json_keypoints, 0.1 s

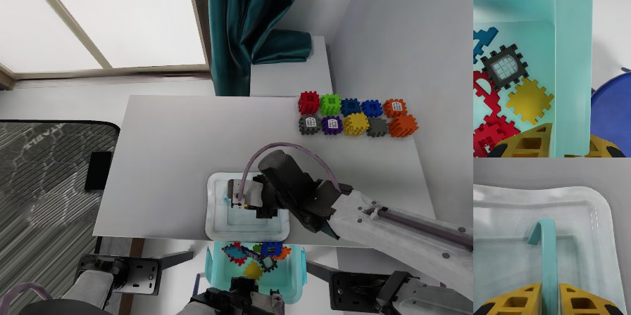R 205 3 48, 11 61 -78, 99 1 15, 11. L -35 -29 -72, 5 -38 -92, -100 -1 -5, 3. Camera 95 5 613, 36 5 -93, 6 -100 -3
{"right": {"points": [191.6, -70.1, 142.2, 189.5, 3.3, 46.1, 220.3, 3.5, 50.6]}, "left": {"points": [-41.7, 17.0, 38.8, -46.6, -28.8, -72.6, -23.7, -28.5, -71.3]}}

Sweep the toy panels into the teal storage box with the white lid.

{"right": {"points": [140.4, -81.5, 157.1, 167.8, -11.1, 63.4, 186.8, -13.5, 69.3]}, "left": {"points": [-37.6, 18.1, 31.9, -41.8, -24.8, -80.6, -21.8, -24.5, -79.7]}}
